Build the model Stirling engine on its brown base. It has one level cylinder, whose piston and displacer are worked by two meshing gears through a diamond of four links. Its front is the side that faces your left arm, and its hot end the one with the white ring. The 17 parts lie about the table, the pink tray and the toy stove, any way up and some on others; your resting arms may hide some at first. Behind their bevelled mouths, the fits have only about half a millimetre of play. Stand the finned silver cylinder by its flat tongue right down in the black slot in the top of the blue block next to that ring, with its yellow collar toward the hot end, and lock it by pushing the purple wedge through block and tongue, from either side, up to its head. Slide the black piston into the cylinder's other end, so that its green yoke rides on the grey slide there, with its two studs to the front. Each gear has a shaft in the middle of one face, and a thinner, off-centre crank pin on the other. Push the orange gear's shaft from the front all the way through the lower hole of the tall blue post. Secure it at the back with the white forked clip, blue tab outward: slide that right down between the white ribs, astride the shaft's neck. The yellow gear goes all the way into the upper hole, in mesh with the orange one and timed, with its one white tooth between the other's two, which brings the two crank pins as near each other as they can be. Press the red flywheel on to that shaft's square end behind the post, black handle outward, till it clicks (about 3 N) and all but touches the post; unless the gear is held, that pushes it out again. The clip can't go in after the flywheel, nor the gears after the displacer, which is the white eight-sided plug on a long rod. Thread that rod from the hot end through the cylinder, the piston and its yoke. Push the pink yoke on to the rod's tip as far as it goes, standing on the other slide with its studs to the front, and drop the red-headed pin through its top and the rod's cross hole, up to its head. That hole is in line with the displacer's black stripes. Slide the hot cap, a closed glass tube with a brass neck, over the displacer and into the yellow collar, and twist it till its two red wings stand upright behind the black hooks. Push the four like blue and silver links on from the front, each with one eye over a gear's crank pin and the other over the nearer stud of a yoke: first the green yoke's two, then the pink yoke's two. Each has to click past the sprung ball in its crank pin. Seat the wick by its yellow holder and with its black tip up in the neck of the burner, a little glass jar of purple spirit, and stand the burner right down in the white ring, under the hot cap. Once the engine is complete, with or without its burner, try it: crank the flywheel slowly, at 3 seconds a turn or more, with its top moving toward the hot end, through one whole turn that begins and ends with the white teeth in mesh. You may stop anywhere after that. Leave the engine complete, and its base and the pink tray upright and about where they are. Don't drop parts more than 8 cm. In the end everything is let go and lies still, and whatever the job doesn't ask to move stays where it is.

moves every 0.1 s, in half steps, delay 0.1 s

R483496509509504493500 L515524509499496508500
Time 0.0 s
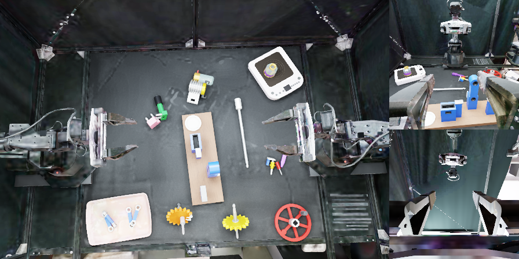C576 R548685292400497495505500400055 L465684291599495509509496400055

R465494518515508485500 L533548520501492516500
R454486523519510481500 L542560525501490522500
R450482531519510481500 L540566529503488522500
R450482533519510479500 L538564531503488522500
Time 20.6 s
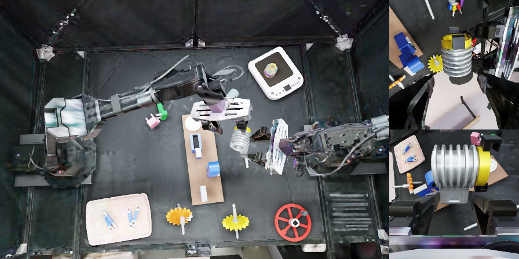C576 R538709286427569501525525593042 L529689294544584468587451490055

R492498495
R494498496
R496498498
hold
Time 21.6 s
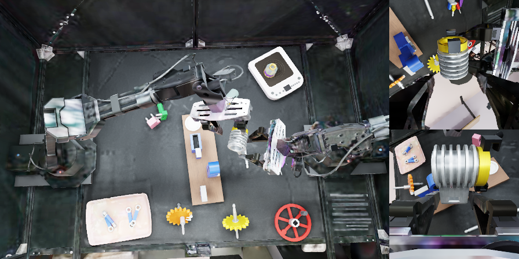C576 R537708286427568501524525594042 L529689293544584468586451490055

L519544487498500506500
L517546489497500508500
L517548491497500508500
L515542489499500508500
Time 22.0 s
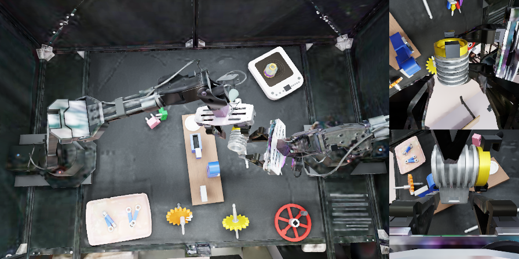C576 R537708286427568501524525594042 L532693291544584467587451491055

L513540491499500508500
L511534491
L512530493
L512532495
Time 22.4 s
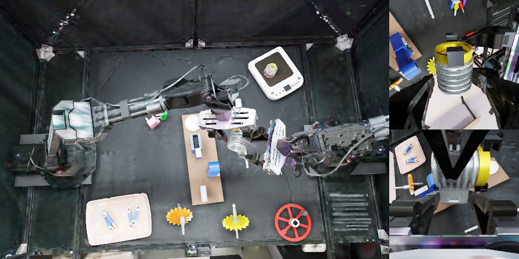C576 R537708286427568501524525594042 L533696290542585467588453491055

L510532495
L511528493
L509526493
L508524495
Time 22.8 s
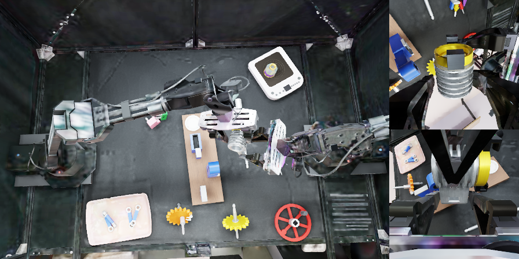C576 R537709285427569501524525594042 L534698290542585467588453491055

L508524495
L508522495
L506522494
L504514494
L500508500
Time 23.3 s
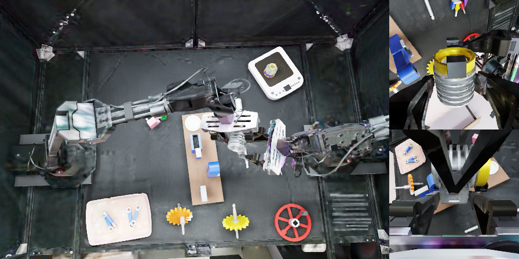C576 R537708285427568501524525594042 L535700289541585467588454491055

L500504502
hold
hold
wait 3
L500500502500498500460
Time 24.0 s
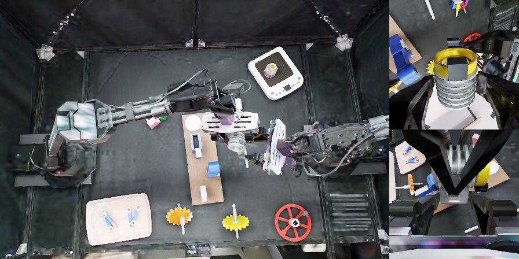C576 R537708285427568501524525594042 L535700289541585467588454491055

L500500502500498500460
L502498502500500498460
L500498502498500498460
L500498500498500498460
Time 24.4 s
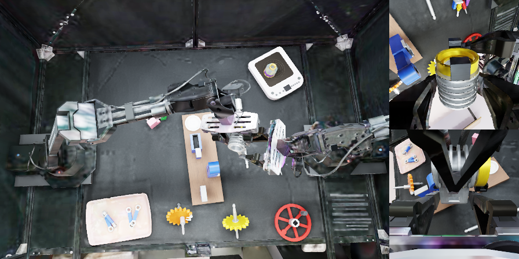C576 R537709285427569501524525594042 L534701289540585467589454491048

hold
hold
L500496504
L500496504
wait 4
R500500500502500502514
R500500500502500502514
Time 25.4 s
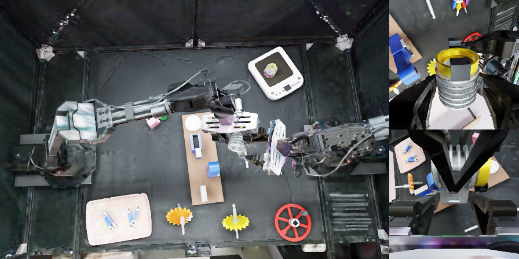C576 R537709285427569501524524594042 L534701289541585466588454491048

R502502500500500500512
R502504498 L500498494
R502504500 L500498494
R504506500 L500498494
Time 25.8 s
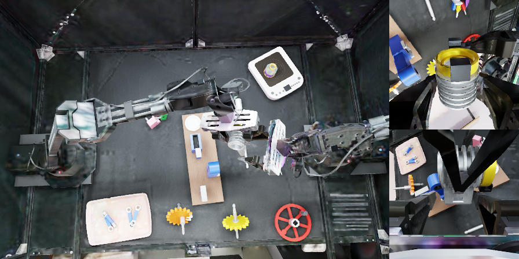C576 R537708285426568501524524594055 L534701290541585466588454492048

R504506500 L500498494
R520488499 L500498494
R536474500 L500498494
R546462499
R546460495
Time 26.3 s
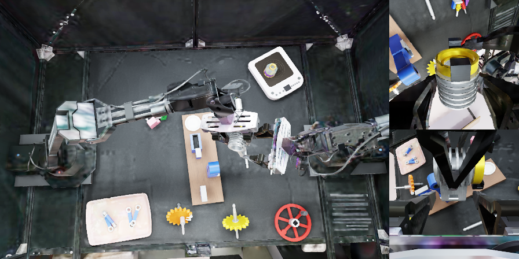C576 R541705286426568502524524594055 L535701289541585466588454491048

R530472494 L500498504
R512486495 L500498506
R502494496 L500498504
R500496496
